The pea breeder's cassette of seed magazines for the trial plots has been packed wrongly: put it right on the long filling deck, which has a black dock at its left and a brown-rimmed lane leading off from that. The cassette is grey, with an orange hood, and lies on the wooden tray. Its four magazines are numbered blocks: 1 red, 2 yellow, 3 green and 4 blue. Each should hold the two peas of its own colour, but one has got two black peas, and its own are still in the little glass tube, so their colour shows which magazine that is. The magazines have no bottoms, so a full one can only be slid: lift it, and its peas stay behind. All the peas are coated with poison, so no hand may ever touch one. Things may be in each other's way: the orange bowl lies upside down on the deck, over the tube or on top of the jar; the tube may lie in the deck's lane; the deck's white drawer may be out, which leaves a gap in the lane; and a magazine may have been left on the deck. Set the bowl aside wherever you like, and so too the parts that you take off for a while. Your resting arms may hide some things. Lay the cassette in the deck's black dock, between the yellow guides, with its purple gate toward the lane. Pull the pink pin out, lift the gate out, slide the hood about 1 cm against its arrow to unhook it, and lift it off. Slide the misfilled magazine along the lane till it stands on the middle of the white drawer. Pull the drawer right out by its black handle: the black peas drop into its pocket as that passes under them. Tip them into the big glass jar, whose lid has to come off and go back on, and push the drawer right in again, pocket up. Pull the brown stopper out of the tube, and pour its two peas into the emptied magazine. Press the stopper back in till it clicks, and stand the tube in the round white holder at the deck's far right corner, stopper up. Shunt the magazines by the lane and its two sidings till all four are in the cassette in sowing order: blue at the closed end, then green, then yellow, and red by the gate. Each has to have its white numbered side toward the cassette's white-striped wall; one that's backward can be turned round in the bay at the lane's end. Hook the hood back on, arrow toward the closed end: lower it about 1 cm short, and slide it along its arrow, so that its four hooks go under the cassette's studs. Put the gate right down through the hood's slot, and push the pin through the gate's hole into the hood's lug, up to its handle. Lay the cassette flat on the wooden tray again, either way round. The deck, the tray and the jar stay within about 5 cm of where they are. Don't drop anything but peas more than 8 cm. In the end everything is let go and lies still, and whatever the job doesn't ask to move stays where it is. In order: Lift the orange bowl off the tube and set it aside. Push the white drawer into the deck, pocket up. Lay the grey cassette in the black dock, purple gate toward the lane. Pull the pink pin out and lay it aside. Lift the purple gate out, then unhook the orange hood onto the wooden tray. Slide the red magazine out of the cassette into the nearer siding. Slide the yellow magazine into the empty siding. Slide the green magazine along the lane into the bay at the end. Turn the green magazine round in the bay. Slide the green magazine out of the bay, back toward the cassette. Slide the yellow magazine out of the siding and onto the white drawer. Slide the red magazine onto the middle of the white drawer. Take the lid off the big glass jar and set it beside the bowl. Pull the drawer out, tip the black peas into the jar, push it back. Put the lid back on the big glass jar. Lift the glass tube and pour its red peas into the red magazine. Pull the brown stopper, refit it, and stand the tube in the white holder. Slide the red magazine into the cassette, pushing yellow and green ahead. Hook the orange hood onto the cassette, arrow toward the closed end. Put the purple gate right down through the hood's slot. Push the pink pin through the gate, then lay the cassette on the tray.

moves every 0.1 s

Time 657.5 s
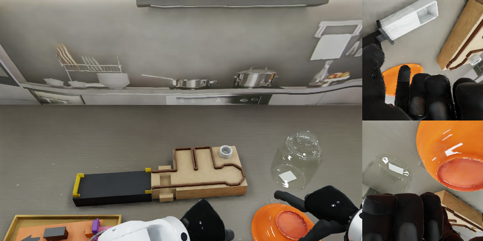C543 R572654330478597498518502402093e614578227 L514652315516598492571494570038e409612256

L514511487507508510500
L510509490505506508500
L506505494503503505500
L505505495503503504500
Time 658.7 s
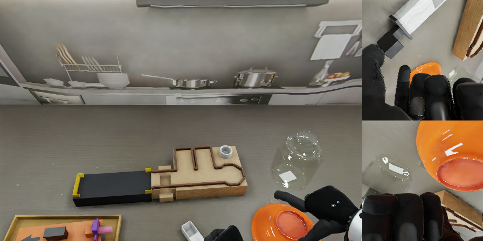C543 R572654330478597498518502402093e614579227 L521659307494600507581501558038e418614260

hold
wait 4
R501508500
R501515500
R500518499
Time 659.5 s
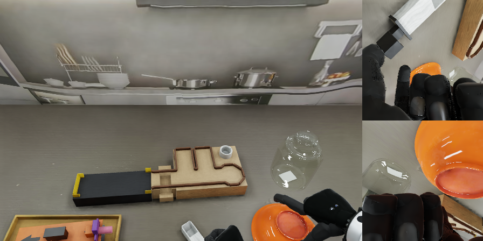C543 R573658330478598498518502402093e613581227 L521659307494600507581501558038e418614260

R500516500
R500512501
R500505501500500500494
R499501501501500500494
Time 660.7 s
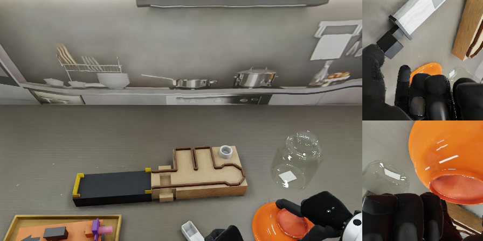C543 R572661331477597499518504402076e611583228 L521659307494600507581501558038e418614260

R502501497499500499504
R502500498
R501499498
R501499498499500500504
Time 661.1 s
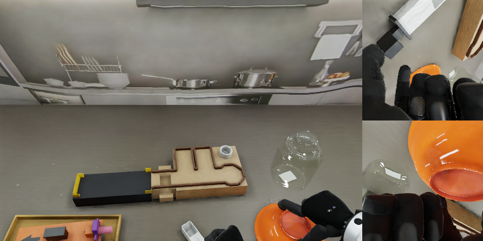C543 R572660330477597499518503402071e612582228 L521659307494600507581501558038e418614260

R501499498499500500504
R501495499
R500490500
R500492502
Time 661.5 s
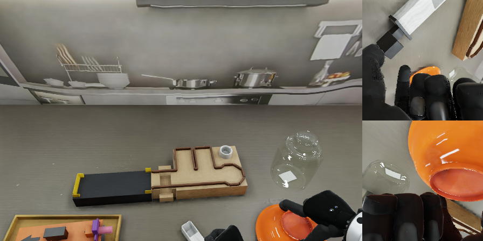C543 R573658330478597497518502402071e613580227 L521659307494600507581501558038e418614260

R501496502
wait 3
R500499501
hold
R500487501
R499475501
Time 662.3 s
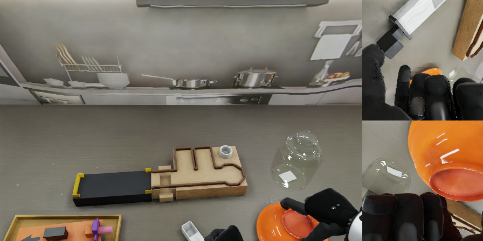C543 R573654330477597497518502402071e614578227 L521659307494600507581501558038e418614260

R511474503501501499500
R522480502501502499500
R532490502500504499500
R536498502500504499500
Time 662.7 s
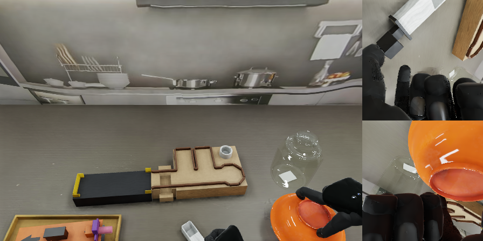C543 R582647331477597499514502401071e617569228 L521659307494600507581501558038e418614260

R533502501500503499500
R533501502500504500500
R535500503500504500500
R533500503500504499500
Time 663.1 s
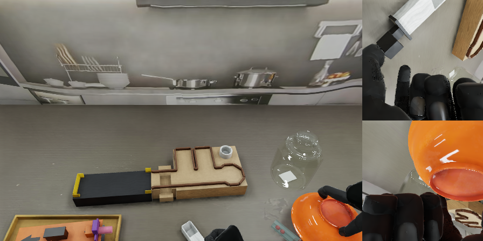C543 R595648332478597500509502400070e618566228 L521659307494600507581501558038e418614260

R533500502500504500500
R535500502500504500500
R533500503500504499500
R532499503500504500500
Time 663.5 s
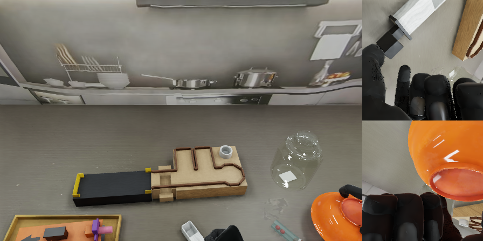C543 R608648332478597501504502400070e618566228 L521659307494600507581501558038e418614260

R535499504500504500500
R533500503500504500500
R528505503500503500500
R525509503500503500500
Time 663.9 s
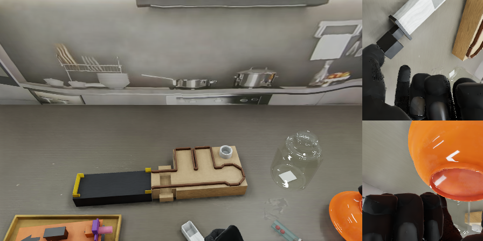C543 R620649333478598501499501400070e618568229 L521659307494600507581501558038e418614260

R520510502
R510511503
R503513502
R499513501
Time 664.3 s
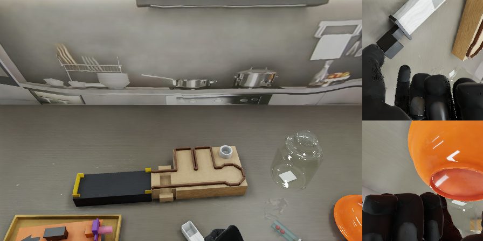C543 R624654334478598502498501400070e616573231 L521659307494600507581501558038e418614260

R499510501
R499506501
R499506501
R499507501
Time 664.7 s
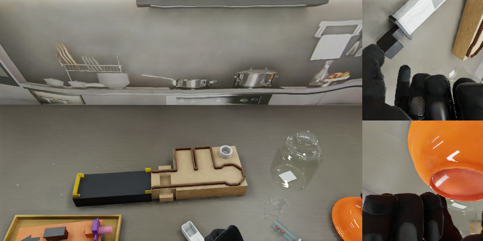C543 R624657334478598502498501400070e615576231 L521659307494600507581501558038e418614260

R499508500
R499508500
R499505500
R499502500
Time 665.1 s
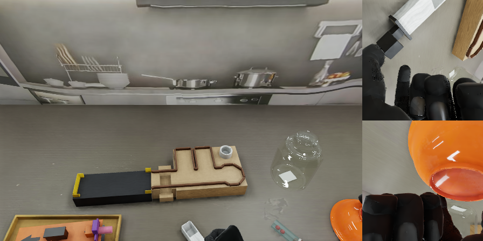C543 R624659334478598502497501400070e614578232 L521659307494600507581501558038e418614260

hold
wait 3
R499501501500500500490 L500507500
R499502500 L500515500
R500501500500500500514 L500520500500501500500
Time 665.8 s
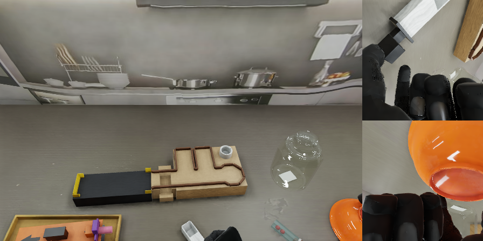C543 R624660334478597502498502400071e614579232 L521663308494600508582500558038e418614260

R500500500500500500506 L500521499
R500499499500500500517 L499513499500500500464
R500498499500500500516 L500505498499500500464
R490482502500500499505 L490487502499505499491
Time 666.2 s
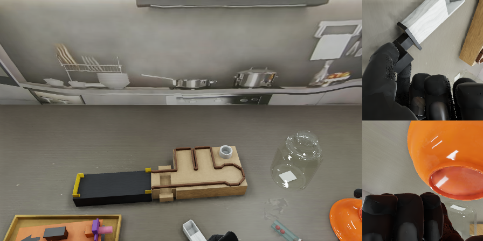C543 R623658334477597502497502400086e615577231 L521666307494600507583501556013e417613260

R479466504 L480474506500511499491
R469472505500498497500 L473478515502512500491
R465488504499497497500 L474489514501512500491
R462494503499498498500 L472497513501512500491
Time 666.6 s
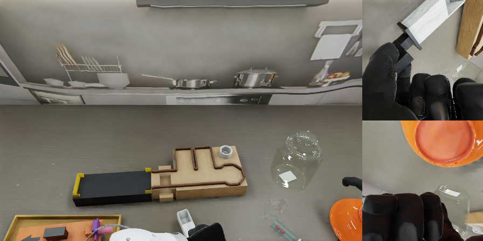C543 R612649337481598502498502400087e617569230 L511661310496600507592500540013e406607264

R478495503 L482497510501506500491
R477494503500498499492 L482498509500506501491
R472494505499499498492 L479497508500511500491
R463491507500498498500 L471498514501512500491
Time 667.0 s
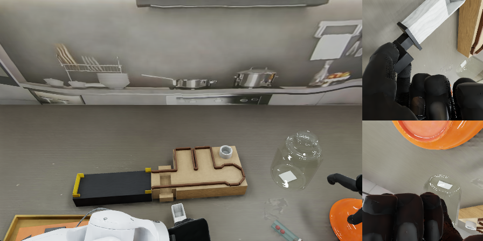C543 R603647338483598501499501400080e617569230 L505660312497600507596500528013e400602265

R477494505 L482498511501506500491
R477495504500499499500 L482498510501506501491
R471494505 L478498508500511500491
R462490507500499499500 L470499513500512501491
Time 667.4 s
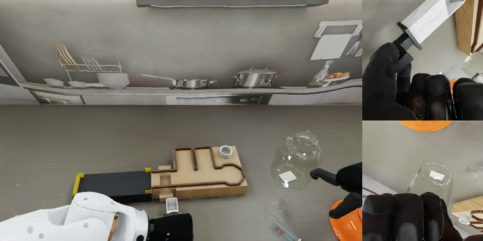C543 R590644340485599501501501400080e617572231 L495659316499600508599500512013e394595268

R477494504 L482499510500507501491
R476494505501499499492 L494499506
R471493506500499498492
R461490507500498499500
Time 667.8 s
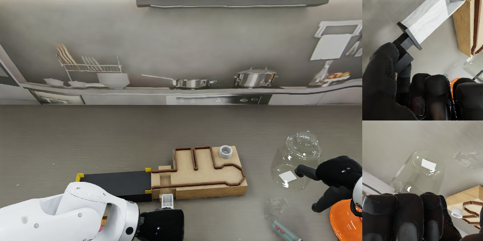C543 R579641342488599501502501400072e615577233 L492659318498600508600501509013e393593269

R477493505
R476493505500499500500
R472493506500500498500
R462490507501499499500
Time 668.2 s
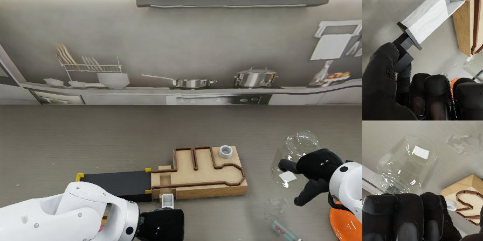C543 R569639345491600501503501400072e612583236 L492659318499600508600501508013e393593269

R476494504
R476494505500499499492
R471493506500499498492
R460490507500498499500
